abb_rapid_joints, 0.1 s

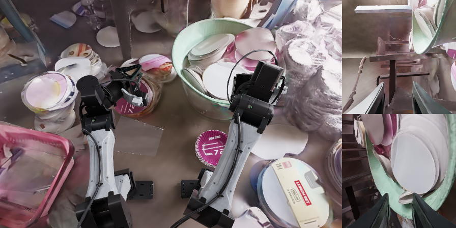R joints -28 57 79 -60 -15 76, 257 -242 352, 80 -12 -59, -59 5 -81, 30. L joints 13 54 45 9 54 90, 312 86 360, 76 -66 0, 0 0 -100, 34. Camera -157 -16 884, 50 -1 -86, -2 -100 0
T_ROB_R: MoveAbsJ [-28.0,57.1,79.0,-59.5,-15.3,75.9], vmax, fine, tool0;
T_ROB_R: g_MoveTo 29.6;
T_ROB_L: MoveAbsJ [12.9,53.9,44.8,8.6,53.5,90.3], vmax, fine, tool0;
T_ROB_L: g_MoveTo 34.3;

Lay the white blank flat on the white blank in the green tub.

T_ROB_R: MoveAbsJ [-27.8,58.2,81.4,-60.8,-16.7,75.6], vmax, fine, tool0;
T_ROB_R: g_MoveTo 29.7;
T_ROB_L: g_MoveTo 35.0;
